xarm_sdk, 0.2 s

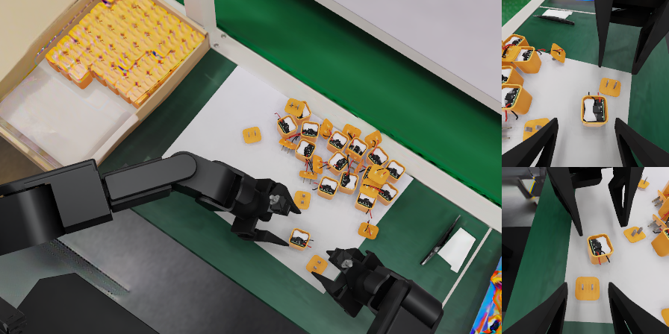R 450 -264 49, 2 80 -60, 100 -2 1, 42. L 471 -171 47, 20 -79 -58, -97 -24 0, 60. Camera 185 -289 1394, 24 17 -96, 57 -82 0
right.set_servo_cartesian([449.8, -263.7, 48.7, 179.1, -53.1, 89.8])
right.set_gripper_position(361)
left.set_servo_cartesian([471.1, -171.4, 47.1, 179.8, -54.2, -75.7])
left.set_gripper_position(506)

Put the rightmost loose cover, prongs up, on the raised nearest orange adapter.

right.set_servo_cartesian([450.2, -260.8, 46.7, 179.4, -53.8, 89.5])
right.set_gripper_position(357)
left.set_servo_cartesian([465.7, -186.9, 53.3, 179.6, -54.8, -76.8])
left.set_gripper_position(498)
